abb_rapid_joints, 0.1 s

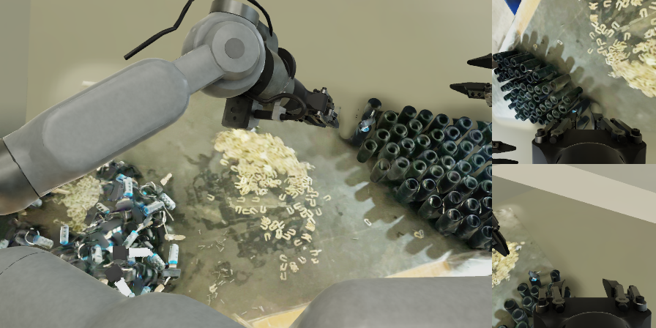R joints 44 3 -89 118 72 -26 -19, 474 -195 155, 49 59 -64, 76 -65 -1, 60. L joints 0 -36 42 -113 48 -46 34, 415 16 104, 9 -62 -78, 40 74 -54, 23. Camera -2 219 839, 43 -9 -90, -4 -100 7
T_ROB_R: MoveAbsJ [44.5,2.6,-89.2,118.0,72.3,-26.3,-18.7], vmax, fine, tool0;
T_ROB_R: g_MoveTo 60.1;
T_ROB_L: MoveAbsJ [-0.3,-36.0,42.5,-112.8,48.0,-46.5,34.2], vmax, fine, tool0;
T_ROB_L: g_MoveTo 23.1;

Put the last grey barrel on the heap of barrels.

T_ROB_R: g_MoveTo 60.4;
T_ROB_L: MoveAbsJ [-8.9,-37.7,54.8,-108.7,77.1,-45.6,4.3], vmax, fine, tool0;
T_ROB_L: g_MoveTo 21.9;
